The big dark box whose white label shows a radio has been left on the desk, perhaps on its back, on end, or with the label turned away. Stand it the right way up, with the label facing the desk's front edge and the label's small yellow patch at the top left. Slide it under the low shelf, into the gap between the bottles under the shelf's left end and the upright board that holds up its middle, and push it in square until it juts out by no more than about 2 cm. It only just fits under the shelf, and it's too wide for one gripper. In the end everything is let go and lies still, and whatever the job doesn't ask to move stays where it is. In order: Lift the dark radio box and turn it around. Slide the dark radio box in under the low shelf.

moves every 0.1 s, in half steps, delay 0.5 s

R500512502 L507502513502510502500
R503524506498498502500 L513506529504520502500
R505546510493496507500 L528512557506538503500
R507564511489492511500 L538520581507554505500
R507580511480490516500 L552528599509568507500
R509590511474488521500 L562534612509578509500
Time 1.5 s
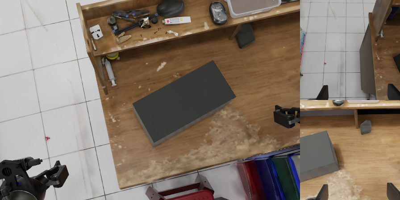C577 R595698293492588546598498521087 L432700253492589545597497524087

R507592507466486524500 L572542617511584509500
R506594503460486526500 L579546621511586509500
R504592498454484525500 L585550622511586511500
R501590494452484523500 L589552622511588511500
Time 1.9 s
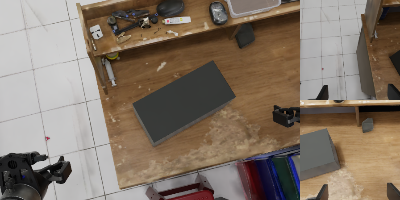C577 R595705295487590541597503524087 L437702262499587549600499504087

R497586488450482519500 L591552622513588513500
R491582487449482517500 L592552619513588513500
R482582484451480511500 L594552619515588513500
R476580480454480507500 L594550617515586513500
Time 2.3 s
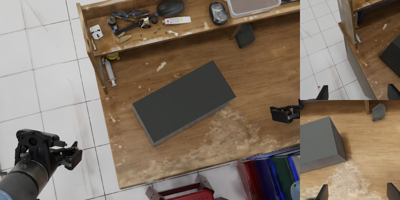C577 R596716295478593528595515527087 L444707274512586550596502473087

R468580479458480502500 L594548615515586513500
R459580476464480498500 L592546613516586515500
R449580477469480495500 L589544610516588515500
R441578476475482490500 L589542606518588514500
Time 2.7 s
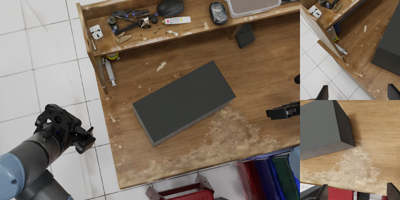C577 R595726294469595506591528530087 L455713288526584547580509441087

R433578475483482488500 L587542602517588512500
R427580473489484487500 L586542598515588513500
R421578474499484486500 L586544594515588511500
R415576476505486485500 L583546588513588511500
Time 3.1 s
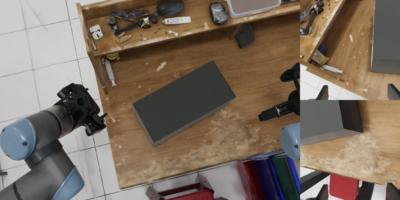C577 R591736291469594487589534532087 L465719302537583541553517417087

R411572475513488487500 L585550582513588511500
R407568475521490486500 L584556578513588509500
R403564474529492489500 L588564572513588509500
R401560474535494490500 L589572565511588507500
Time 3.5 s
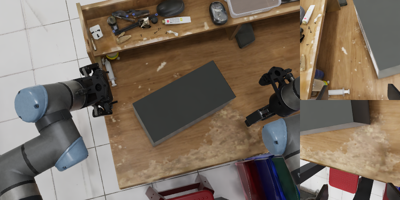C577 R583745288475594478588532536087 L475724314546583531519525405087

R401554472542496494500 L594584557511588505500
R401550472548496495500 L598594550511588505500
R402542470556498498500 L607612542510588503500
R404536467560500502500 L612626533510590501500
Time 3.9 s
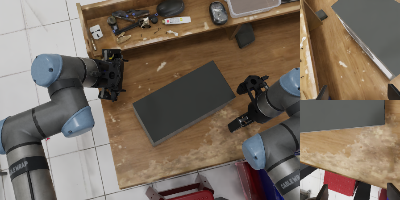C577 R571755285482597485587523543087 L486731325552584516478531408087

R412528469563502506500 L615636521508584499500
R421522472561502510500 L614640511506578497500
R438516480551502511500 L597622500504562498500
R453512489539502510500 L580602494504546498500
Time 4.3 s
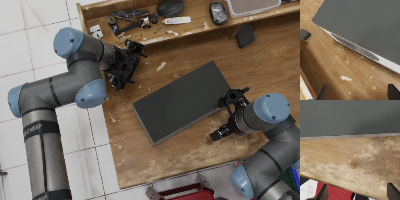C577 R559761282485599503587511548087 L498742332553585500446534423087

R469506495527502507500 L554570493502530498500
R482504498515500505500 L534542495502518500500
R490502499508500503500 L520524498502510500500
R494500501 L510512499
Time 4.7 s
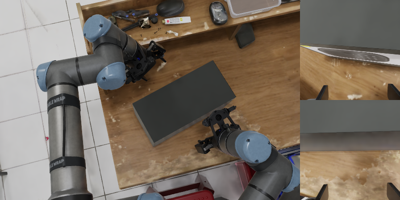C577 R550765278484595525587502549087 L509757334551585487426536444087

L506506499
L504504500
L502504500
hold
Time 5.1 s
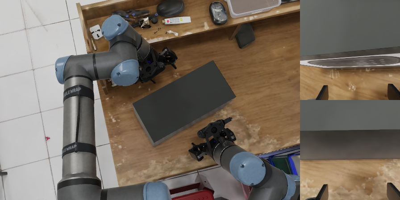C577 R547765278481592535587499548087 L516765333550585481420537453087

hold
hold
hold
hold
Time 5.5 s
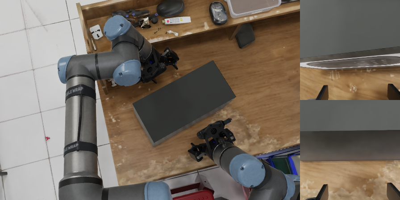C577 R546765278481591536587499549087 L516765333550585481419537455087

R497500506 L502498496
R491500515 L503498494
R483500532 L507498485
R473500547 L510496481
R469500553 L512496479
R469500555 L512496479
R469500553 L515496472
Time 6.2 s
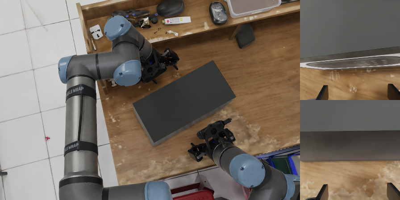C577 R546766278481591536587499549087 L516766333550585481419537455087

R471498551 L519496466
R474498545 L521494466
R478498540 L521494466
R483498532 L517494474
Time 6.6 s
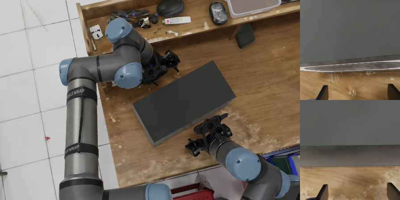C577 R543766284481591536587499549087 L518766330550585481419537454087

R486498523 L512494481
R491498515 L509494487
R493496511 L505494491
R495494507 L505492493
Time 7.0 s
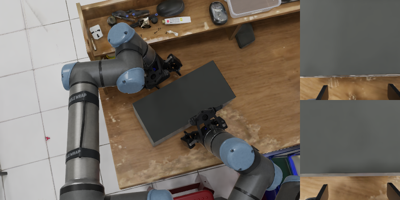C577 R540766289481591536587499549087 L520766326550585481419537454087

R497492506 L505490493
R496484504 L506484495
R496478504 L506478495
R496470504 L506472495
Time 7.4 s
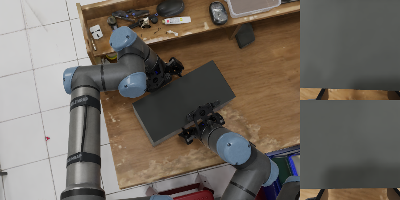C577 R539766291481591536587499549087 L520766325550585481419537454087

R497464506 L506466495
R497470506 L506472495
R497476506 L506478495
R497482506 L506484495
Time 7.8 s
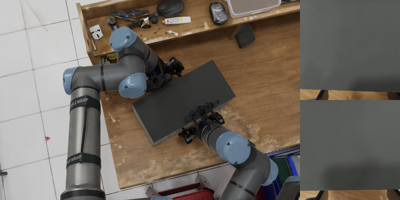C577 R539765291481592535587499549087 L520765325549585482419537454087

R496486504 L506488495
R496490504 L506492495
R496490504 L506492495
R496492504 L506494495
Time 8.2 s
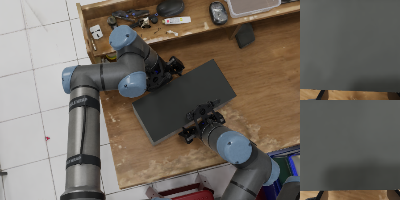C577 R539763291481592535587499549087 L520762325549585482419537454087

R496492504 L506494495
R496492504 L506494495
R496492504 L506494495
R497492506 L506494495
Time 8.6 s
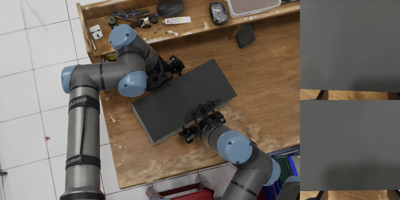C577 R539762291481592535587499549087 L520762325549585482419537454088

R497492506 L506494495
R497492506 L506494495
R496492504 L506494495
R496492504 L506494495
R501492506502494502500 L503494492498494500500
R507490507502488502500 L503492488498488500500
R517490510502472502500 L498492480498472500500
R525490514502460502500 L493492475498458498500
R534490517502448502500 L491494467500446498500
R540492518502440502500 L490494461500438498500
R540492522502434502500 L491494455500434498500
R541492524502432502500 L493494450500432498500
R537490526502430504500 L495494448500430498500
R535490529502428504500 L497494448500430498500
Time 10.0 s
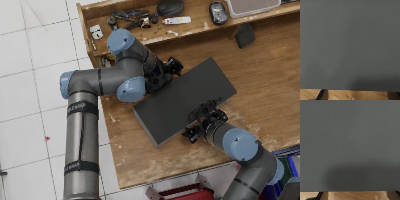C577 R542762292477592532581499559087 L519761323551585488425537445088

R531490529500428504500 L501494446500428496500
R529490531500428504500 L505494445500428496500
R525492532500428504500 L506494443500428496500
R523492532500428504500 L510494443500428498500
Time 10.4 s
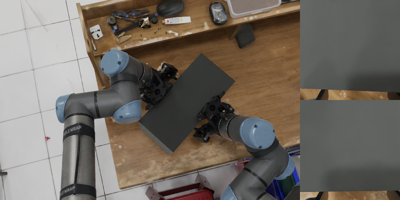C577 R548762295469592524559499581087 L517761317552585504446537424088

R519492532500428504500 L514494440502430498500
R517494532500428504500 L518494440502430498500
R513494531500428504500 L520492440502430498500
R511494531500428502500 L522492441502430498500
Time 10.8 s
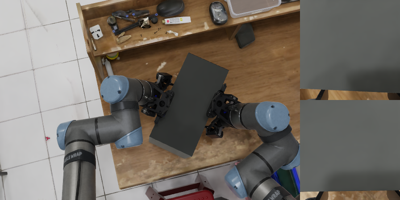C577 R552762298463592515536499593087 L516761312549585518468536413088

R507494529500428502500 L526492441502430498500
R505494530500428502500 L528492443502430498500
R501496528498426502500 L532492442504430498500
R497496528498426504500 L535490444504428498500
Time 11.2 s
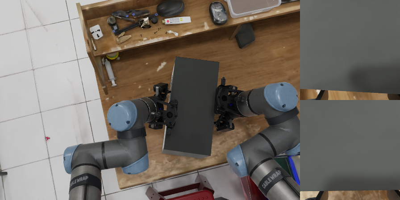C577 R556761302460592503507499600087 L517761305542585531495536407088

R493496527498426504500 L539490446504428498500
R490496525498428504500 L541488448504428498500
R488496521498428502500 L543488449504430498500
R486498520498428502500 L547488451504430498500
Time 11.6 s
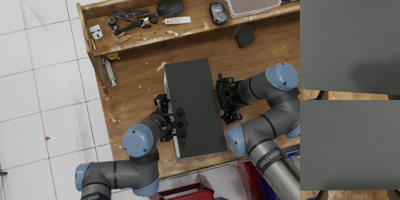C577 R557761306462592491477499597087 L520762297530586542523536410088

R484498518498428502500 L550488453504430498500
R480498516498428500500 L552488455504430500500
R477498512498428500500 L554488458504430500500
R477500510498428500500 L556490462504430500500
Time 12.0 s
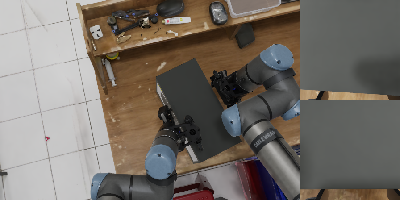C577 R557761310465592480449499586087 L524762290516586549549536421088

R475500507498428500500 L557490464504430500500
R474500505498428500500 L559490468504428500500
R472500501498428500500 L561490470504428500500
R472500497498428500500 L562490474504428500500
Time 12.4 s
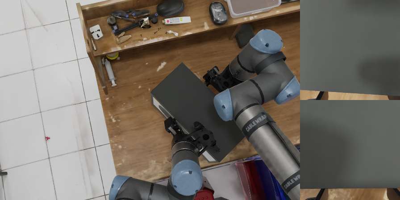C577 R555761312473592471426499567087 L529762284501586552570536438088

R471500493498428500500 L564490477504428500500
R471500489498428500500 L564488479504430500500
R470502485498428500500 L563490484504430500500
R470504483496428500500 L563492488504430500500
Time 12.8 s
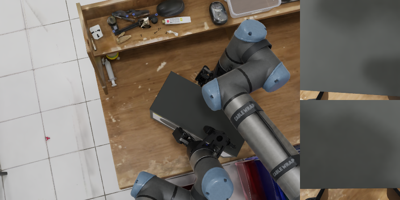C577 R553761314483592464409499542087 L536762279485586550585537462088

R474510481496434498500 L558500492504436502500
R476516478496440498500 L552506497504440502500
R482524482498454498500 L540516500504454502500
R488532483498466498500 L528522503504466502500
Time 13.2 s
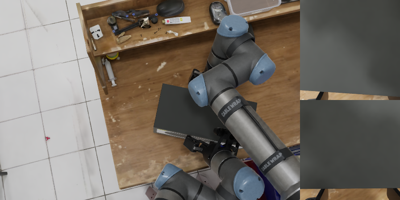C577 R549761314494592461401499513087 L543762276471586543592537488088

R493526487498478498500 L519518504504478500500
R497522488498488500500 L511510505502488500500
R499514492498494500500 L505502508502494500500
R501508492 L503498508
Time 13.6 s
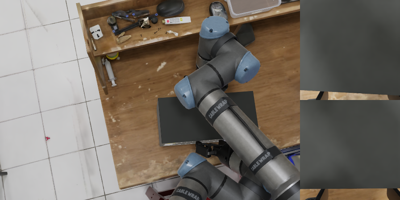C577 R546762312505592460401499486087 L550763274460585534592537513088

R501506494 L501496508
R501504492 L501496506
R501502492 L501494506
R501502492 L499494506
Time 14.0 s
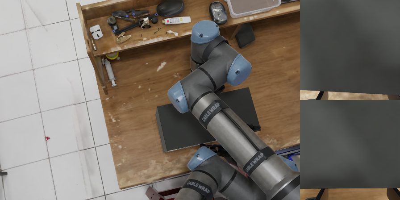C577 R545765311508592461402499478087 L552766274457585531590538521088

R501502492 L499494506
R501502494 L499494506
R501502494 L499494506
R501502494 L499494506
R501502494 L499494506
R501502492 L499494506
R497502510 L503494490
R493502529 L509494471
R488464545 L512514457512502501500
R484426562498500498500 L512534444518506500500
R487378552 L509556453524510502500
R492342537 L507570465528512501500
R498318516 L502568478526512501500
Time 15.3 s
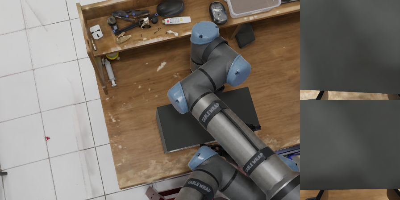C577 R545765312508591460403499477087 L553766274457585531590538522088

R502304502 L499564488524510502500
R505296491 L498562496524510502500
R507292487 L496562502526510503500
R506304483 L497562508526510503500
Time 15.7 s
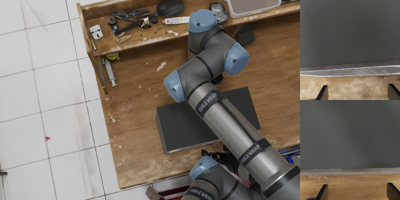C577 R543755318509591460403499477087 L554770268458582539591536522088

R506318481 L495562513526510503500
R506350481 L495550515520508502500
R504380481 L495536515514506503500
R503420486 L497522512508504501500
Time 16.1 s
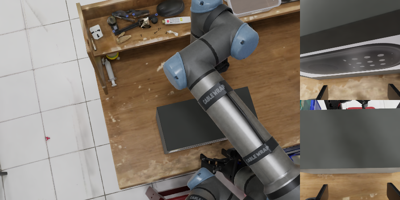C577 R543732319509591459403500477087 L554778267459577549591535522088

R501452490 L499512508
R501474494 L500506504
R500488498
R500496500
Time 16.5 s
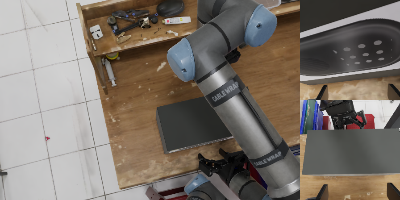C577 R544710316509591459403500477087 L554786268460571558592534521088

hold
R500504500
R500504500
R500504500
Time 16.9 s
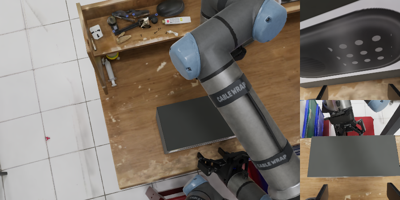C577 R544705315509591459403500477087 L554787269461570560592534521088

R500504500
hold
hold
hold
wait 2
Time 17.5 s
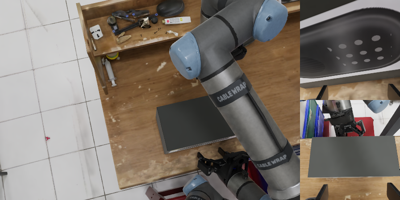C577 R544705315509591459403500477087 L554787269461570560592534521088

hold
hold
hold
L497500510
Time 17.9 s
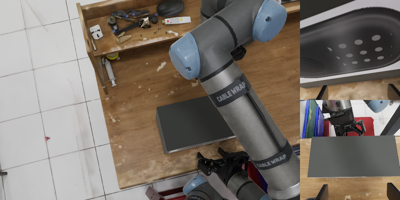C577 R544705315509591459403500477087 L554787269461570560592534521088

L496500519
L492500537500498500500
L489502551
L485504572
L481504588
L476502603
L473502613
L470502620
L470502624
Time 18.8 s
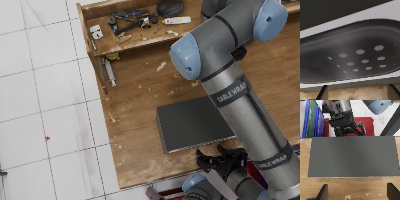C577 R544705315509591459403500477087 L552787275460570559592534522088

L468502626
L468502626
L468502626
L468502626
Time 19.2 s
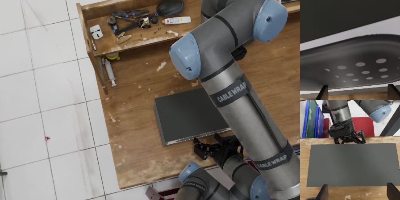C577 R544705315509591459403500477087 L550787286460570559592534522088

L468502626
L468502626
L469502628
L469502628
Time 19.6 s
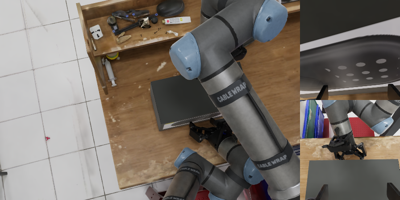C577 R544705315509591459403500477087 L546787301460570559592534522088

L469502628
L468502626
L468502626
L468504626
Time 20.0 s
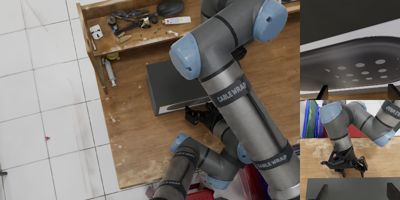C577 R544705315509591459403500477087 L543787315460570559592534522088

L468504626
L468504626
L470504620
L471504613
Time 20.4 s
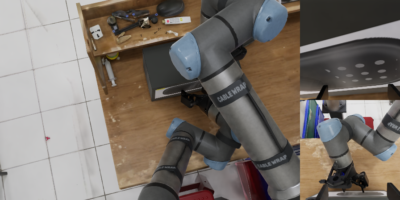C577 R544705315509591459403500477087 L539787331460570559592533522088

L474504599
L477504589
L479504572
L484504560
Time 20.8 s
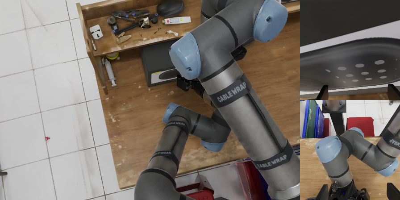C577 R544705315509591459403500477087 L536787346460570559592533522088

L488504539
L492504525
L495504515
L497504506
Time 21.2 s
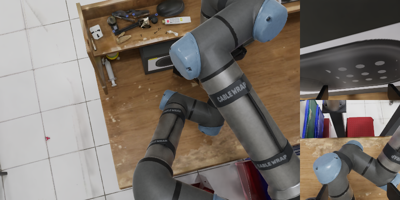C577 R544705315509591459403500477087 L533787357460570559592534522088

L496504504
L496504502
L498504502
L498504500
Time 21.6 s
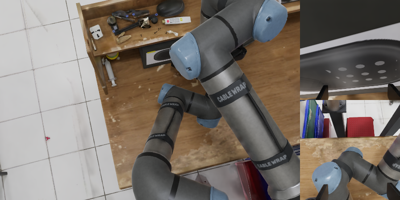C577 R544705315509591459403500477087 L532787362460570559592534522088

hold
hold
hold
hold
